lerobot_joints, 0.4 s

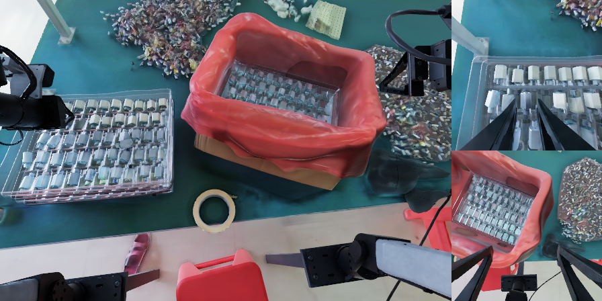R joints -13 77 98 -83 -5 -11, 276 -354 302, 47 -1 -88, -1 -100 0, 98. L joints 8 89 63 -31 4 6, 389 349 118, 53 0 -85, 0 -100 1, 33. Camera 50 16 550, 44 -11 -89, -11 -99 6
{"right_j1.pos": -12.8, "right_j2.pos": 76.8, "right_j3.pos": 97.8, "right_j4.pos": -83.4, "right_j5.pos": -5.4, "right_j6.pos": -10.6, "right_grip.pos": 100, "left_j1.pos": 7.7, "left_j2.pos": 89.1, "left_j3.pos": 62.7, "left_j4.pos": -31.4, "left_j5.pos": 4.5, "left_j6.pos": 6.2, "left_grip.pos": 34}

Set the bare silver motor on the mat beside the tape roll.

{"right_j1.pos": -12.8, "right_j2.pos": 76.8, "right_j3.pos": 97.8, "right_j4.pos": -83.4, "right_j5.pos": -5.4, "right_j6.pos": -10.6, "right_grip.pos": 100, "left_j1.pos": 7.5, "left_j2.pos": 88.9, "left_j3.pos": 59.9, "left_j4.pos": -28.7, "left_j5.pos": 4.4, "left_j6.pos": 6.0, "left_grip.pos": 33}
